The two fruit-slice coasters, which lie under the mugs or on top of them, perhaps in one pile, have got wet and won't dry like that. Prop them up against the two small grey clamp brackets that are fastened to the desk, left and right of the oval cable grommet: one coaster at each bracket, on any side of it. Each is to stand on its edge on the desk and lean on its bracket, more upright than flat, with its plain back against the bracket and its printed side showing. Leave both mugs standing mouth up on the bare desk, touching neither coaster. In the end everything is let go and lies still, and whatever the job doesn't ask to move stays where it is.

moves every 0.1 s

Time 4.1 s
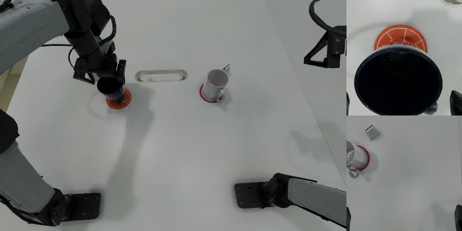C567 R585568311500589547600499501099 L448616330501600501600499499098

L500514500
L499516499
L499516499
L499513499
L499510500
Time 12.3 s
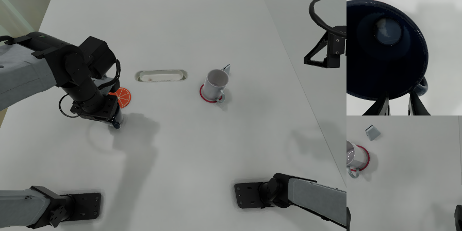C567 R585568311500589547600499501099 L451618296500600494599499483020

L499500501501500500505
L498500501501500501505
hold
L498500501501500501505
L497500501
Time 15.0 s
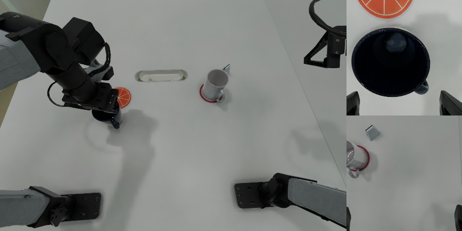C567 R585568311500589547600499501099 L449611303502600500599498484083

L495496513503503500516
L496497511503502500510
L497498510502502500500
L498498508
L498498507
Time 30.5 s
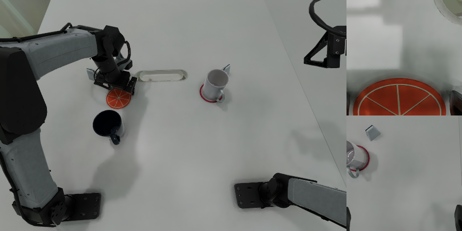C567 R585568311500589547600499501099 L450643338501600501596499473097

L499515495
L499514495
L500500500500500500500
hold
L500499500
hold
L499500498
L499502495498501500500
L498504491
L497505487
L496505486
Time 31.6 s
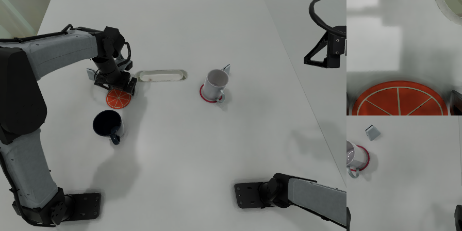C567 R585568311500589547600499501099 L450643338501600502596499472097

L496505483
L495504480497500500500
L494504478496500500500
L494505476495500501500
L495504478495500501500
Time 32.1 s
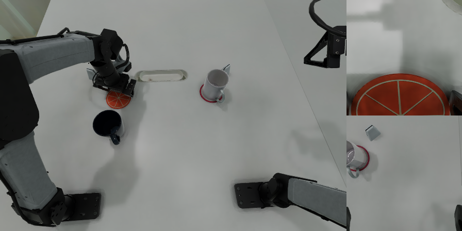C567 R585568311500589547600499501099 L449643336502600504596499472097

L496504480495500501500
L496503481494500501500
L496503482494500501500
L496503482494500501500
L496503482494500501500
L496503482494500501500
L500500500500500500500
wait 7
L500500500500500500495
L500500500500500500495
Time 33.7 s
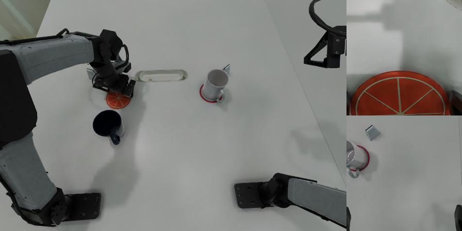C567 R585568311500589547600499501099 L449643335502600504596499472095

L500500500500500500490
L500500500500500500490
L500500500500500500490
L500500500500500500495
L500500500500500500495
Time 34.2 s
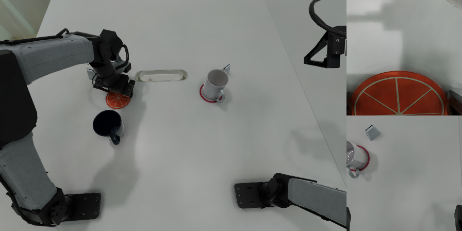C567 R585568311500589547600499501099 L449643335502600504596499472092

L500492500500500500495
L500484500500500500505
L500470501
L500457503
L495450505508500498500
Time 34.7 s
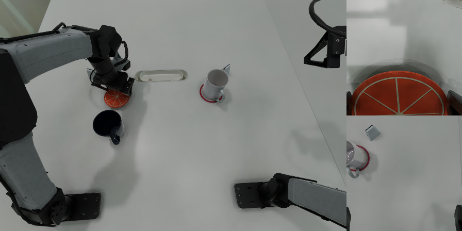C567 R585568311500589547600499501099 L449638335501600502596499472092

L489448503512500496500
L479453502521501493500
L473461503529502491500
L471471507535503490500
L474473517540504488500
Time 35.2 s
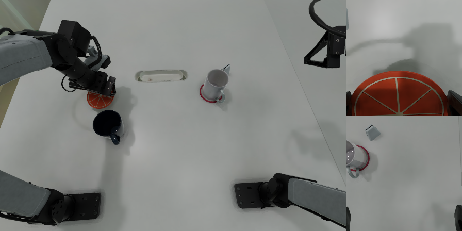C567 R585568311500589547600499501099 L436628329507597522597499474092

L477470527544505487500
L478466531546505487500
L479462532548506487500
L480459532549507488500
L479455531550508489500
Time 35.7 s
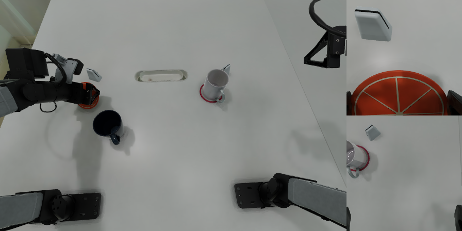C567 R585568311500589547600499501099 L422627330519579558597495475092

L478451530551508489500
L484452536551508491500
L491452542550508492500
L504459547542508495500
L511464545534507496500
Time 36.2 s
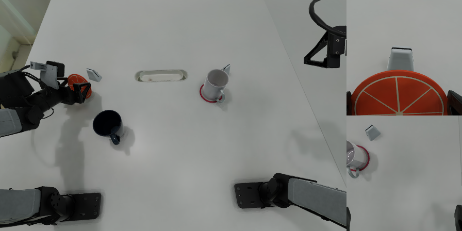C567 R585568311500589547600499501099 L415626339527548583596494472092

L512464537528505498500
L512464532524504498500
L512464526521504499500
L510466522518504499500
L508468516515503500500
